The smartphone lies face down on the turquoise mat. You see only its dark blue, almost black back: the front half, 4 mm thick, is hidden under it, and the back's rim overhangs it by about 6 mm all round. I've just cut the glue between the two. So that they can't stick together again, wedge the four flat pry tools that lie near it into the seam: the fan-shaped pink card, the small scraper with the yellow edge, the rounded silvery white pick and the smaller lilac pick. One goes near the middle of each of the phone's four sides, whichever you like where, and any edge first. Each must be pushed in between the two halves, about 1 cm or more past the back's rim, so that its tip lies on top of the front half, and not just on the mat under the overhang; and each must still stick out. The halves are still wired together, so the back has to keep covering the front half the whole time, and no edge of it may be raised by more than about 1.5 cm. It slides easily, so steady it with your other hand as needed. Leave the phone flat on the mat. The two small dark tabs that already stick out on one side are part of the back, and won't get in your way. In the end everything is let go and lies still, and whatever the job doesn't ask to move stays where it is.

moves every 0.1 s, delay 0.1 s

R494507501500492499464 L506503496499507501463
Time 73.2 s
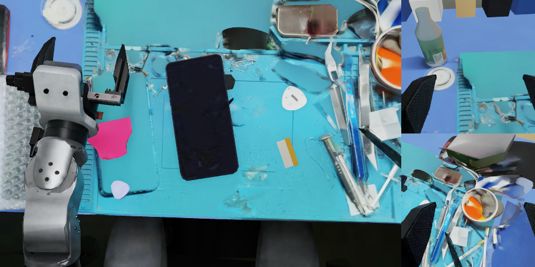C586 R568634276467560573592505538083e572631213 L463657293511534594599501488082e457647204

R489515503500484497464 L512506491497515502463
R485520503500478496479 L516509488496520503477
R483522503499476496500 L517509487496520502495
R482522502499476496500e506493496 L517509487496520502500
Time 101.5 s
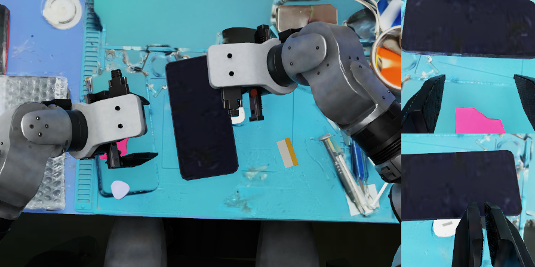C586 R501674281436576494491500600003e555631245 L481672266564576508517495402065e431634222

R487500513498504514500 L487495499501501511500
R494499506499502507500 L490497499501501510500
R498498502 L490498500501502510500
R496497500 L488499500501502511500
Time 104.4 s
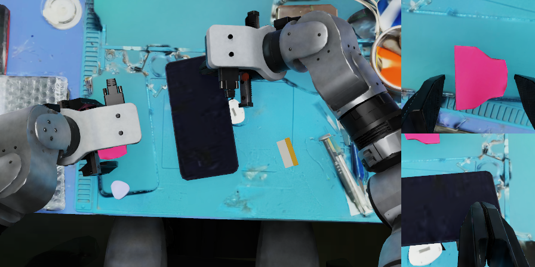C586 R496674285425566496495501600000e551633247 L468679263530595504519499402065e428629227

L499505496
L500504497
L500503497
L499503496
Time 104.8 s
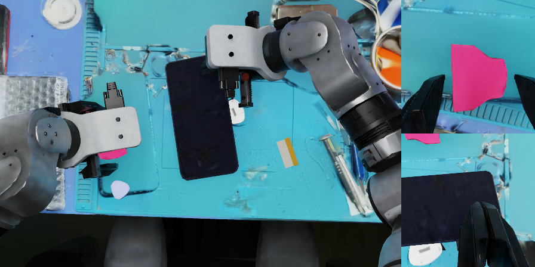C586 R496674285425566496495501600000e551633247 L468679263530595505518500402065e428629226

L499503496
L500503497
L500503497
L499503497
L500503497
L500503497
L499503497
L499503497
L500503497
L500503497499500500482
L499503497499500500483
L499503496498500500491
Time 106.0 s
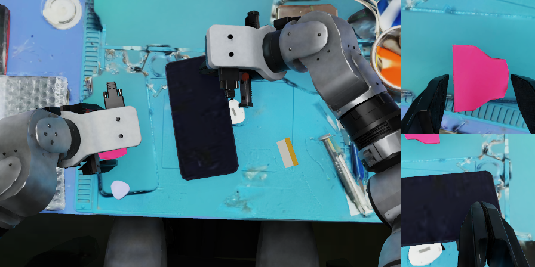C586 R496674285425566496495501600000e551633247 L468679263530595506518500402054e428629226

L499503496
L499503496
L499502496
L500502496498500500489
L499503496498499500489
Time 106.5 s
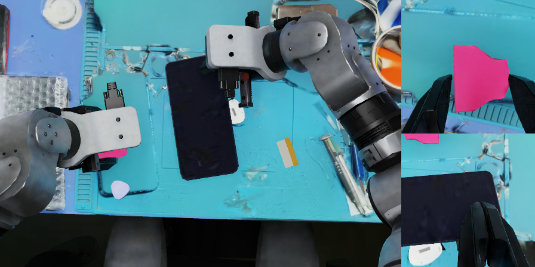C586 R496674285425566496495501600000e551633247 L468679263531595506518500402051e428629226

L499503497498499500490
L499503497
L499502497
L500502497
L500502497
L499502497
L500502497
L500502497
L499502497
L499503497
L499503497
L499502497
L500502497
L499502497
L499502497
L500502497
L501492496
L501482495
L508476492499508500490
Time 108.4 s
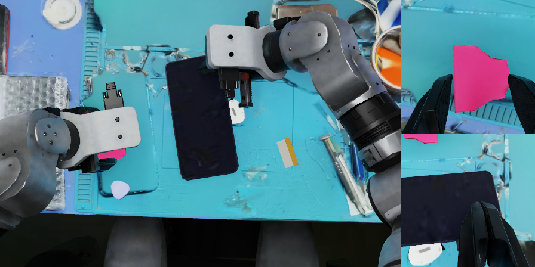C586 R496674285425566496495501600000e551633247 L467678261529596503519497402051e428628226

L516474493502516498490
L522484487501522498490
L525492483500523498490
L526496483500523498490
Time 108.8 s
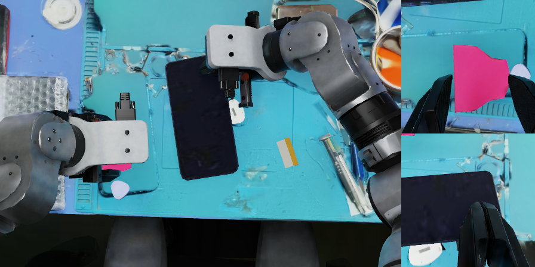C586 R496674285425566496495501600000e551633247 L473672257531595497499497400051e427626230

L527497482500523498490
L527498481500523498490
L526498481500523499490
L526499480500523499490
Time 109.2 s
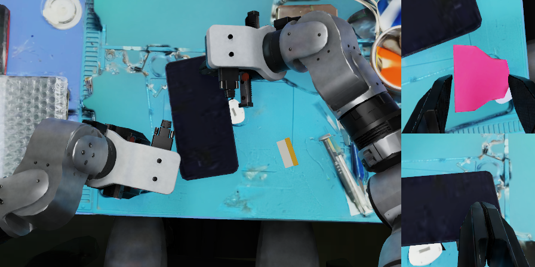C586 R496674285425566496495501600000e551633247 L482672250531594487473496404051e430627235

L525499480500524499490
L525499480500524498490
L524498480500523498490
L524499481500523499490e520499525
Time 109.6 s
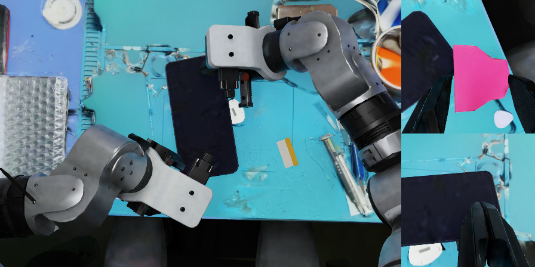C586 R496674285425566496495501600000e551633247 L490671244529593479450496413051e435629240

L523499481500522499490e522497527
L522501479499522500490
L520502479498520500490
L514502487499515500490
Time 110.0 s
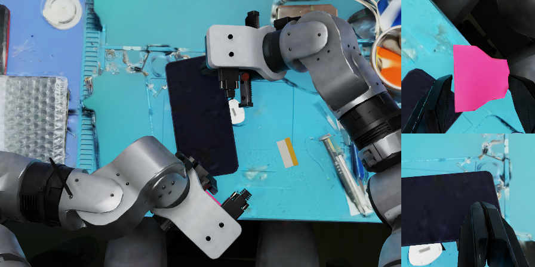C586 R496674285425566496495501600000e551633247 L499671236523593471427497432051e443629248

R500504500 L508506495500513500490
R500506500 L505509499500512499490
R500508500 L505510500500513498490e506493510
R500507499 L505508500500511498490e506492510
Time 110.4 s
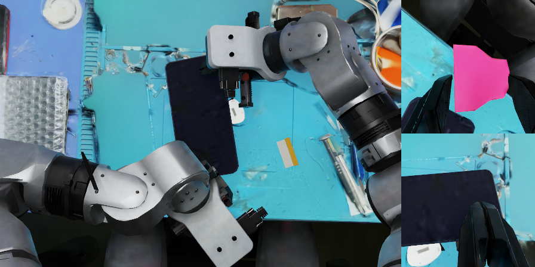C586 R496676285424565496495501600000e550633247 L501675235519593468419496442051e448630251

R500505499 L504503499500508499490
R500504499 L503503499499504499490
R499505499 L503502501
R500506499 L502503502
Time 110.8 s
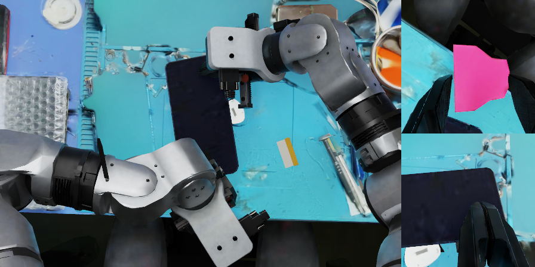C586 R496677285424565496496501600000e550633247 L501677235517593466416496447051e449628252

R500507499 L502504501
R500506499 L502504501
R500505499 L502502501
R501505499 L503500501
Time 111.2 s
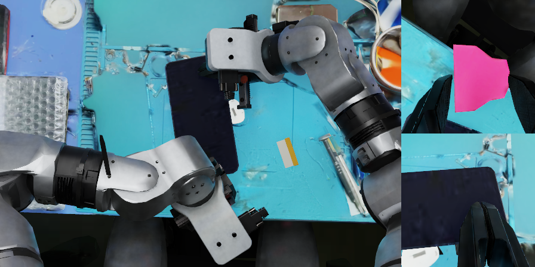C586 R496678285424564496495501600000e549633247 L501678236517592466415496447051e448629252

R501504499 L503499501
R501504499 L503499501
R501504499 L503499501
R501504499 L503499501
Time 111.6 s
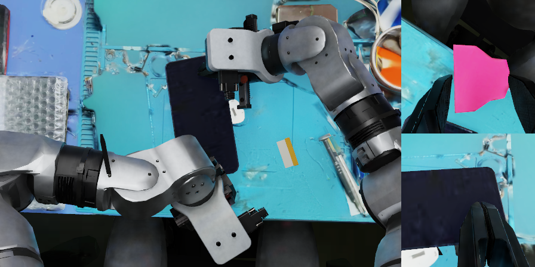C586 R495678285423564496495500600000e549633247 L501679236517592466415496448051e448629252

R501504499 L502499501
R502504499 L502499501
R502504498 L502499501
R501503498 L501499501
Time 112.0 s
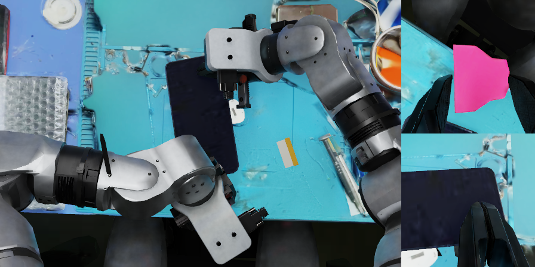C586 R495678285424564496495500600000e549633247 L501679236517592466415496447051e448629252

R502503498
R501503498
R502503498
R502503498
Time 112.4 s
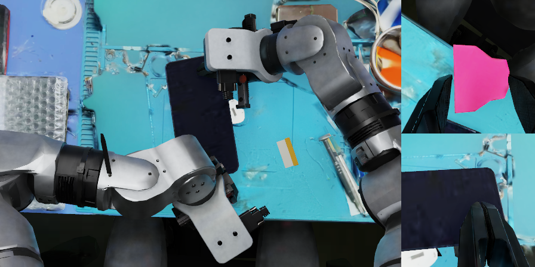C586 R495678285424565496495500600000e549633247 L502679236518592466415497447051e449629252

R501503498
R502503498
R502503498
R501503498
R502503499 L500498501
R502503498 L500497502
R502503498 L500496503
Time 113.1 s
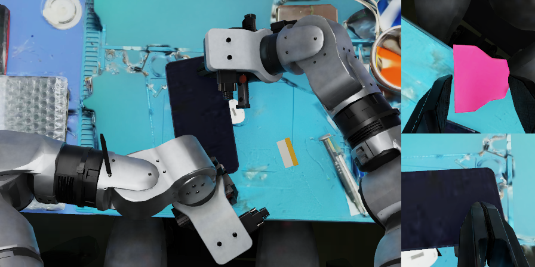C586 R495678285424565496495500600000e549633247 L502678236518592466415497448051e449629252

R502503498 L500496503
R501503498 L499497503
R502503498 L499499504
R502503498 L499499504
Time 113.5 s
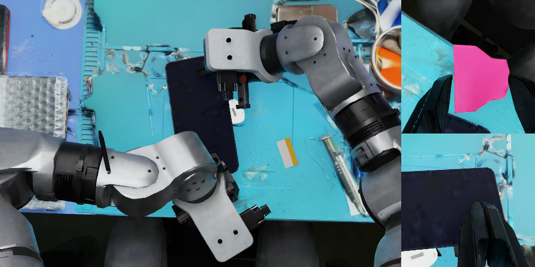C586 R495678285424565496495500600000e549633247 L502677237518592466415498448051e449628253

R502503498 L498500506
R502503498 L498500505
R502503499 L499501504
R502503499 L499501504
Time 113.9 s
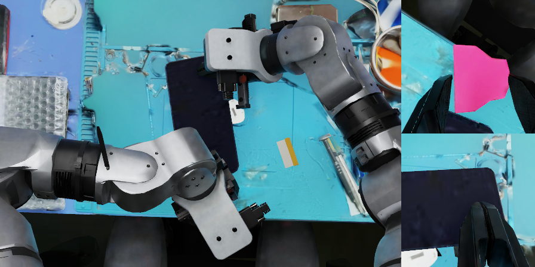C586 R495678285424565496495500600000e549633247 L502676238518592465414498449051e448627253

R502503498 L499501504
R502503498 L499501504
R501503499 L499501504
R501503498 L499501503
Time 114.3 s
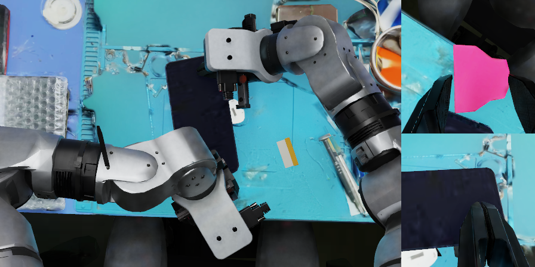C586 R495678285424564496495500600000e549633247 L502676238518592465414497449051e448627253

R502503498 L498501503
R502503498 L499500503
R502503498 L499500502
R502503498 L499501502
R502503498 L499501502
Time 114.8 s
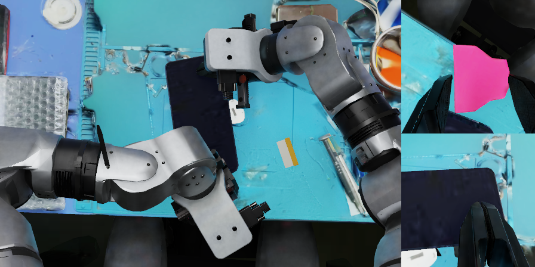C586 R495678286424565496495500600000e549633247 L502676238518592465414497449051e448627253

R502503498
R502503498
R502503498 L500502501
R502503498 L500503501
R502503498 L500503501
R502503498 L500502501
R502503498 L500501503
R502503498 L499501506
R502503498 L500501506
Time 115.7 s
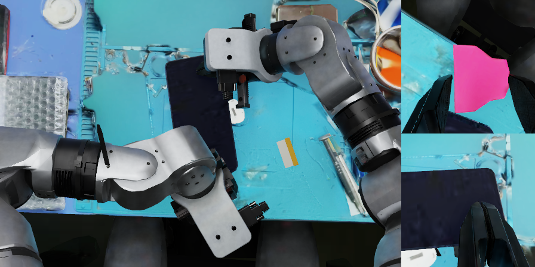C586 R495678286424564496495499600000e549633247 L502677238517592464414497449051e448627253

R502503498 L500500505
R502503498 L500500505
R502503498 L501499505
R502503498 L501499504
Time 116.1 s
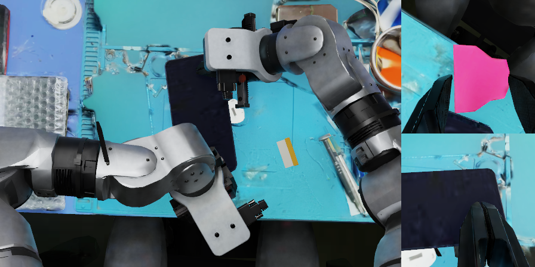C586 R495677286424564497495499600000e549633247 L501677238517592464414496450051e448627253

R502503498 L501499504
R502504498 L501499504
R502503498 L501499504
R502503497 L501499504
R502503497 L501500504
R502503497 L501500504
R503503497 L501499503
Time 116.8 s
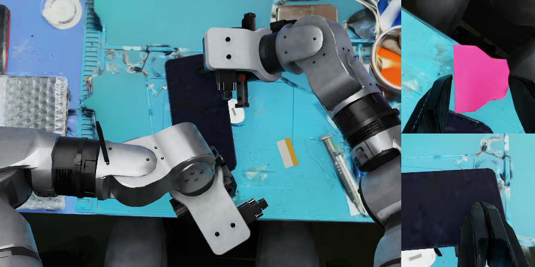C586 R495678286424565497495499600000e549633247 L501677238517592464414496449051e448627253

R502503497 L501499503
R502503497 L501499503
R503503497 L501500501
R503503497 L502500499
R502503497 L502500497
R502503497 L502500495
R503503497 L502500495
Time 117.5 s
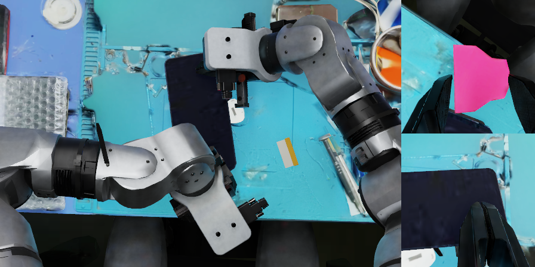C586 R495678286424565497496499600000e549633247 L501677239517592466415496448051e448627253

R503503497 L502500495
R502503497 L502500495
R502503497 L502500495
R502503498 L502500495
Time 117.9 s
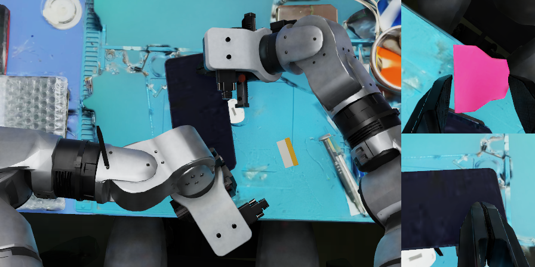C586 R495678286424565497496499600000e549633247 L501677239517593466415497447051e448627253

R502503498 L502500495
R502503498 L501500495
R502502498 L501500496
R502502498 L501500496
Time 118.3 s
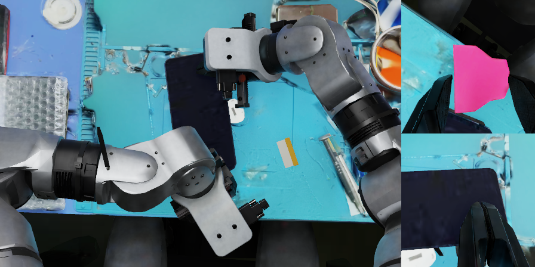C586 R495678286424564497495499600000e549633247 L502677239518593467415497447051e448628253

R502502498 L500499495
R502502498 L499499495
R502502498 L499500496
R502503498 L500500496
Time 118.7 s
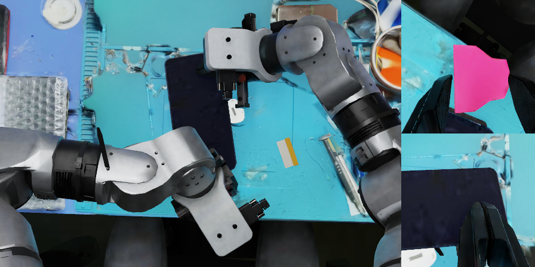C586 R495678286424565497495499600000e549633247 L502677239518593467415498447051e448628253

R502502498 L500500497
R502502498
R502502498
R502502498
R502502498
R502502498 L500499502
R502502498 L499499504
R502502498 L500499506
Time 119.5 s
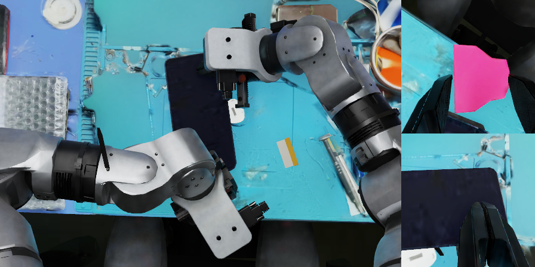C586 R495678286424565497495499600000e549633247 L502677238518592465415497448051e448628253

R502502498 L500499509
R502502498 L499500510
R502502498 L499499510
R502502498 L499499508
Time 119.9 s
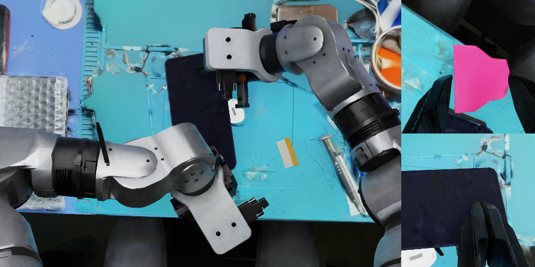C586 R495678286424565497495499600000e549633247 L501677239518592465415497448051e448627253

R502502498 L500499506
R502502498 L500500504
R502502498 L500500504
R502502498 L500499504
R502502498 L500499504
R502502498 L500499504
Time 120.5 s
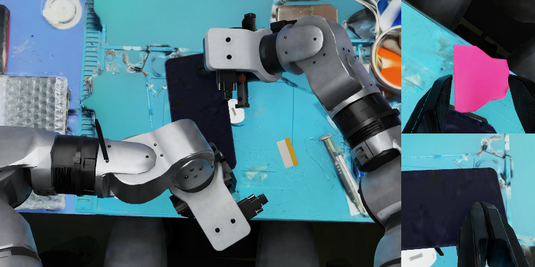C586 R495678286424565497495499600000e549633247 L501677240518592465415497448051e448627253

R502502498 L500500503
R502502498
R502503498
R502502498
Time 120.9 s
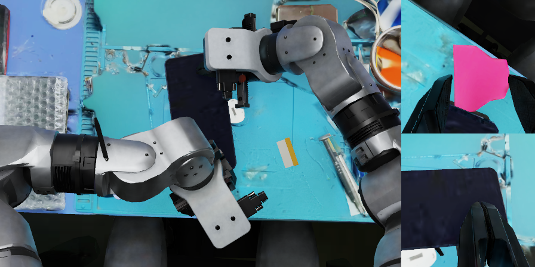C586 R495678286424565497495499600000e549633247 L501677241518592466415497448051e448627253

R502502498
R502502498
R502502498 L500500502
R502502498 L499500504
R502502498 L499500505
R502502498 L499500505
R502502498 L500501503
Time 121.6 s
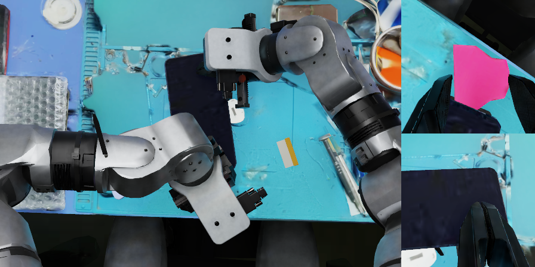C586 R495678286424565497495499600000e549633247 L501677242518592466415497448051e448626253

R502502498 L500502501
R502502498
R502503498
R502502498
